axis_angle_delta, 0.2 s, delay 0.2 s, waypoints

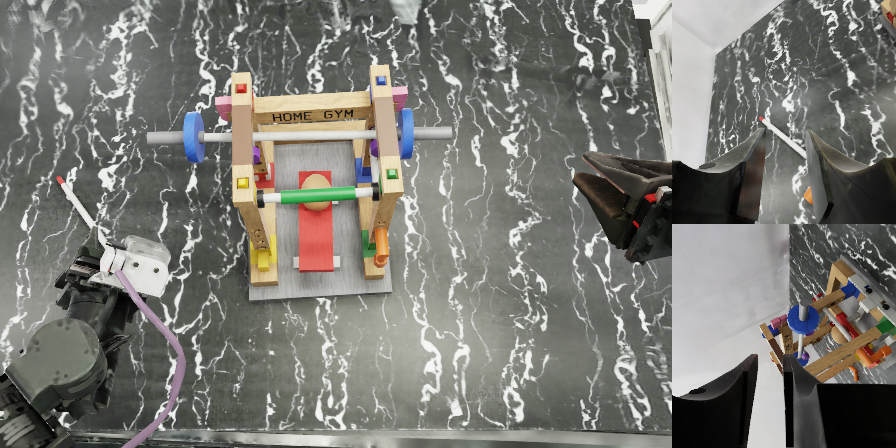R 316 -280 286, 82 32 -47, -50 2 -87, 19. L 262 228 157, 98 1 -19, -9 -84 -53, 29. Camera 61 -27 803, 34 0 -94, 4 -100 2

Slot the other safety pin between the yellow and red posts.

right position: 0.0 0.0 -0.1; rotation: -0.76 -0.63 -0.11 0.2; gripper: 1.8
left position: -0.3 0.2 -3.5; rotation: -0.67 0.72 0.21 20.5; gripper: 2.9
